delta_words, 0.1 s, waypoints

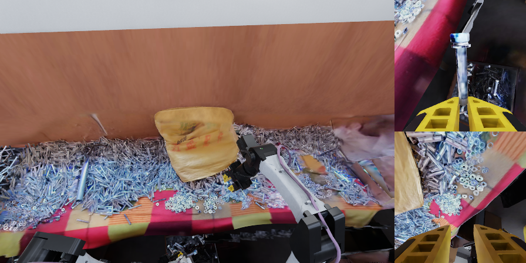R 131 697 373, -42 91 4, 45 25 -86, 23. L -49 851 145, 55 63 55, 47 31 -83, 7. Camera 1189, 1 73 69, 100 -1 0

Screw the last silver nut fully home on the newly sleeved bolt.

R right 4 up 10 near 2 tipaway 2 tipleft 1 open 1 L left 8 down 32 near 18 tipnear 5 cw 1 tipleft 5 close 7
